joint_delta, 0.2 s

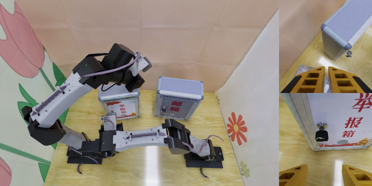R joints 95 130 116 -72 54 84, 98 154 151, 80 11 -60, 14 -99 0, 42. L joints -51 83 103 -66 3 3, 224 17 351, 39 -57 -72, -82 -57 0, 3. Camera -163 1 873, 53 3 -85, 3 -100 -2

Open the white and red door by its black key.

R486521525502553489499 L500500500500500500499
